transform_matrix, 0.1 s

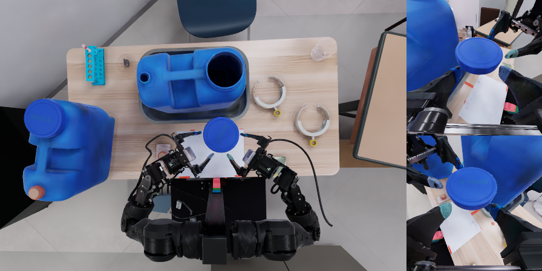R 248 -64 301, 53 74 -42, 82 -56 6, 75. L 255 32 306, 45 -84 -32, -88 -47 0, 75. Camera 304 0 1214, -2 5 -100, -3 -100 -4
right matrix: 0.193 0.824 0.533 0.248 0.372 -0.564 0.737 -0.064 0.908 0.056 -0.416 0.301; gripper: 0.075
left matrix: 0.152 -0.881 0.448 0.255 -0.279 -0.473 -0.836 0.032 0.948 0.002 -0.318 0.306; gripper: 0.075

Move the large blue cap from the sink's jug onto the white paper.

right matrix: 0.197 0.844 0.498 0.230 0.347 -0.535 0.770 -0.056 0.917 0.021 -0.398 0.279; gripper: 0.074
left matrix: 0.170 -0.897 0.408 0.235 -0.271 -0.441 -0.856 0.026 0.948 0.035 -0.318 0.278; gripper: 0.074
